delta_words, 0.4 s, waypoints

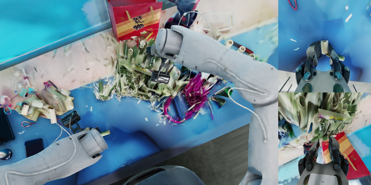R 64 1032 410, -19 96 19, -97 -21 10, 31. L -212 1131 99, -20 94 27, 80 0 60, 23. Camera 1148, 0 97 24, 100 0 0

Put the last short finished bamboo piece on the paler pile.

R right 1 open 1 L left 1 up 27 tipaway 0 close 23
